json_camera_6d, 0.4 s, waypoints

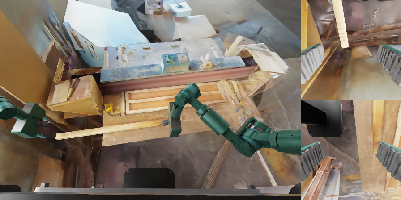R 115 160 807, -1 53 85, 0 -85 53, 80. L -586 163 800, 0 53 85, 1 85 -53, 80. Base. Camera 1027, 1 -53 -85
{"right": {"position": [0.115, 0.160, 0.807], "rotation": [-1.000, -0.005, -0.009, -0.001, -0.845, 0.534], "gripper": 0.080}, "left": {"position": [-0.586, 0.163, 0.800], "rotation": [1.000, -0.011, 0.008, 0.014, 0.850, -0.526], "gripper": 0.080}, "base": [0.000, 0.000, 0.000]}

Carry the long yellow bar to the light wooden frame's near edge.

{"right": {"position": [0.115, 0.159, 0.807], "rotation": [-1.000, -0.005, -0.009, 0.000, -0.846, 0.534], "gripper": 0.080}, "left": {"position": [-0.586, 0.163, 0.801], "rotation": [1.000, -0.014, 0.008, 0.016, 0.851, -0.524], "gripper": 0.080}, "base": [0.017, -0.010, 0.017]}
